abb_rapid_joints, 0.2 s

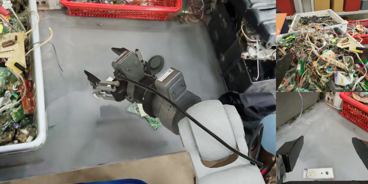R joints -43 77 15 78 -4 -26 -34, 655 -45 82, 67 52 -52, 66 -74 10, 77. L joints 77 -78 -30 -116 -13 21 3, 541 212 200, 96 -13 -24, -13 -99 2, 100. Camera 302 -3 772, 38 -16 -91, -7 -99 14
T_ROB_R: MoveAbsJ [-42.9,76.9,14.6,78.2,-4.4,-26.0,-33.9], vmax, fine, tool0;
T_ROB_R: g_MoveTo 76.7;
T_ROB_L: MoveAbsJ [77.5,-77.8,-30.0,-115.6,-12.6,20.6,3.3], vmax, fine, tool0;
T_ROB_L: g_MoveTo 100.4;

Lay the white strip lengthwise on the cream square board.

T_ROB_R: MoveAbsJ [-42.5,77.9,19.0,75.8,-10.4,-27.2,-43.6], vmax, fine, tool0;
T_ROB_R: g_MoveTo 77.7;
